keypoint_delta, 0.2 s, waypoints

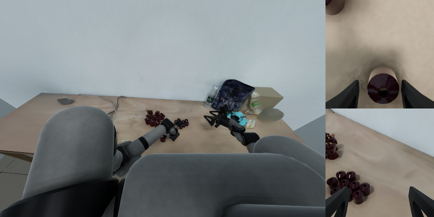R 317 511 432, -59 28 76, 79 1 61, 63. L 84 680 362, 25 94 23, 67 0 -75, 44. Base. Camera 702, 0 72 69, 100 0 0

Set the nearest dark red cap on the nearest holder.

R500500500497500497504500503 L501500500488499516517499484 B500500500
